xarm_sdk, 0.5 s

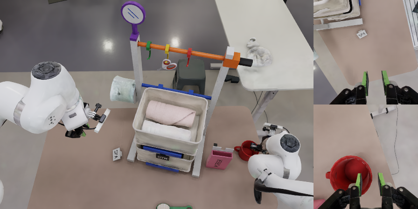R 467 -529 95, 32 -9 -94, -25 -97 1, 35. L 412 255 445, 3 -2 -100, -96 26 -3, 30. Camera 3 -10 1233, 55 0 -84, -1 -100 0
right.set_servo_cartesian([466.6, -529.5, 95.2, 179.6, -19.6, -14.4])
right.set_gripper_position(345)
left.set_servo_cartesian([412.1, 255.1, 444.9, -178.0, -0.7, -105.3])
left.set_gripper_position(290)

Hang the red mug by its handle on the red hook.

right.set_servo_cartesian([472.3, -529.9, 79.4, 179.8, -19.6, -14.5])
right.set_gripper_position(349)
left.set_gripper_position(285)
